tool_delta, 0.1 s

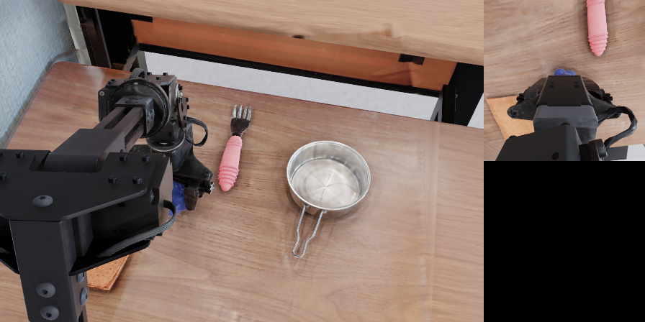R -80 597 384, 0 100 -3, 92 -1 -38, 46. Camera 628, 0 82 58, 100 0 0

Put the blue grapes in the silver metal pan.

R512518455501502500454
